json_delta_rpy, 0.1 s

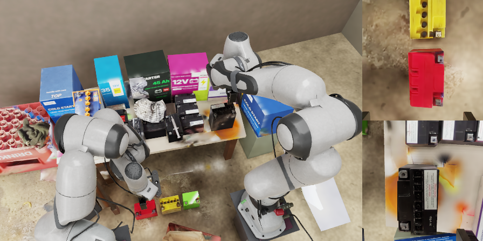R 440 -344 595, -1 0 -100, 100 -9 -1, 88. L 214 138 245, 1 1 -100, -100 8 -1, 88. Camera -267 81 1669, 51 -15 -85, -29 -96 0

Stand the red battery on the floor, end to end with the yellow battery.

{"left": {"position": {"x": 0.1, "y": 0.4, "z": -0.4}}}
